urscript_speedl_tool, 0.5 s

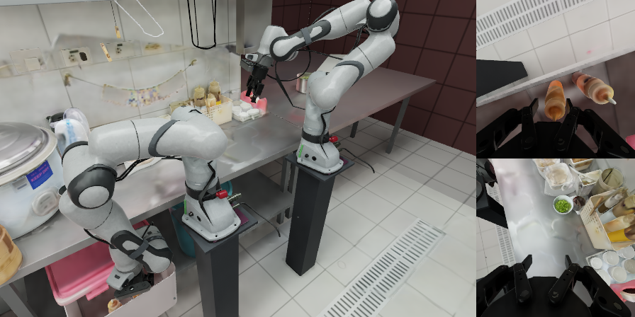R 61 541 1364, -32 94 -10, -31 0 95, 77. L -406 1103 667, -2 100 7, -95 0 -32, 66. Camera 1264, 0 55 83, 100 0 0

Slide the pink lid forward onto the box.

speedl(in_tool([0.000, 0.000, 0.000, 0.00, 0.00, 0.00]), a=5) # right
rq_move(35) # right
speedl(in_tool([-0.001, 0.000, -0.009, 0.00, 0.00, 0.00]), a=5) # left
rq_move(64) # left
